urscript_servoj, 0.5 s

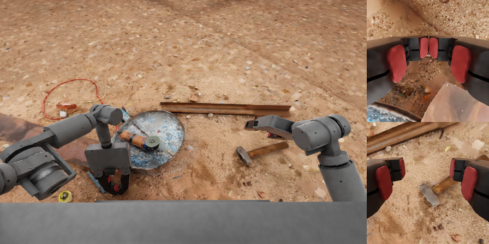R joints 115 -91 69 97 -4 -91 -141, 634 -391 206, 53 0 -85, -29 -94 -18, 106. L joints -128 -95 134 -32 -36 88 147, 382 328 25, -43 0 -90, -5 100 3, 8. Torso joints 25. Base. Camera 139 0 951, 59 0 -80, 0 -100 0
servoj([2.0110, -1.5955, 1.2101, 1.7004, -0.0647, -1.5927, -2.4527]) # right
rq_move(0) # right
servoj([-2.2277, -1.6648, 2.3446, -0.5589, -0.6332, 1.5386, 2.5672]) # left
rq_move(235) # left
set_torso([0.025])
set_base([0.000, 0.000, 0.0000])

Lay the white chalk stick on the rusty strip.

servoj([-2.2338, -1.6710, 2.3420, -0.5302, -0.6377, 1.5192, 2.5864]) # left
rq_move(231) # left
set_base([0.000, 0.000, 0.0001])
